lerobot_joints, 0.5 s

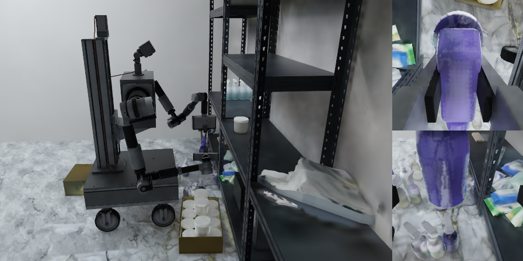R joints 100 -88 -94 -87 71 80 -80, 398 -50 434, 16 92 -35, 99 -17 1, 82. L joints -121 -108 148 -98 -24 127 12, 397 41 509, -2 0 -100, -100 -8 2, 18. Camera 91 -1766 1241, 13 93 -34, 99 -14 0
{"right_j1.pos": 99.7, "right_j2.pos": -87.5, "right_j3.pos": -93.6, "right_j4.pos": -86.6, "right_j5.pos": 70.8, "right_j6.pos": 79.7, "right_j7.pos": -80.0, "right_grip.pos": 100, "left_j1.pos": -121.2, "left_j2.pos": -107.7, "left_j3.pos": 148.4, "left_j4.pos": -98.2, "left_j5.pos": -23.6, "left_j6.pos": 127.2, "left_j7.pos": 12.3, "left_grip.pos": 21}

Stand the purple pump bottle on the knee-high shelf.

{"right_j1.pos": 99.7, "right_j2.pos": -87.5, "right_j3.pos": -93.6, "right_j4.pos": -86.6, "right_j5.pos": 70.8, "right_j6.pos": 79.7, "right_j7.pos": -80.0, "right_grip.pos": 100, "left_j1.pos": -124.9, "left_j2.pos": -108.1, "left_j3.pos": 149.5, "left_j4.pos": -95.3, "left_j5.pos": -26.6, "left_j6.pos": 125.5, "left_j7.pos": 14.8, "left_grip.pos": 0}
